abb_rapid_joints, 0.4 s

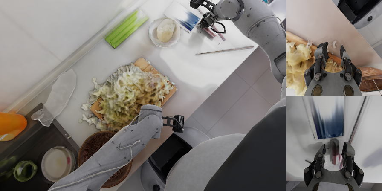R joints -69 -31 83 -71 -33 -12 66, 428 -562 225, 34 0 -94, 2 -100 0, 56. L joints 18 -76 8 -102 41 -49 -67, 228 -31 221, -11 -9 -99, -63 77 0, 36. Camera 247 28 1064, 14 -14 -98, -69 -72 0
T_ROB_R: MoveAbsJ [-69.0,-31.2,83.0,-71.4,-33.2,-12.5,66.1], vmax, fine, tool0;
T_ROB_R: g_MoveTo 55.6;
T_ROB_L: MoveAbsJ [18.2,-76.0,7.9,-101.6,41.4,-48.7,-66.7], vmax, fine, tool0;
T_ROB_L: g_MoveTo 35.8;

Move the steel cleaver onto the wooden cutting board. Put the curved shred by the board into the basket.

T_ROB_R: MoveAbsJ [-68.1,-32.1,82.0,-69.5,-34.2,-13.6,64.9], vmax, fine, tool0;
T_ROB_R: g_MoveTo 54.1;
T_ROB_L: MoveAbsJ [15.3,-77.0,12.1,-100.5,42.8,-46.4,-61.5], vmax, fine, tool0;
